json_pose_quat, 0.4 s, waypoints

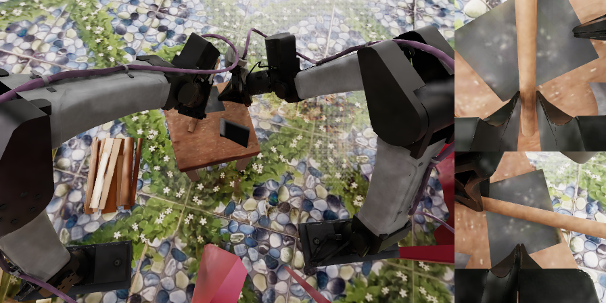R 399 -36 273, 10 93 -34, 99 -11 -1, 0. L 359 34 272, 41 -17 -90, -38 -93 0, 16. Camera 59 3 832, 30 -7 -95, -9 -99 4
{"right": {"position": [0.399, -0.036, 0.273], "rotation": [0.385, -0.614, -0.543, -0.424], "gripper": 0.000}, "left": {"position": [0.359, 0.034, 0.272], "rotation": [0.043, 0.956, -0.187, 0.222], "gripper": 0.016}}

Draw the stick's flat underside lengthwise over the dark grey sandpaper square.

{"right": {"position": [0.392, -0.036, 0.259], "rotation": [0.388, -0.628, -0.540, -0.403]}, "left": {"position": [0.290, 0.055, 0.268], "rotation": [0.036, 0.964, -0.185, 0.189], "gripper": 0.000}}
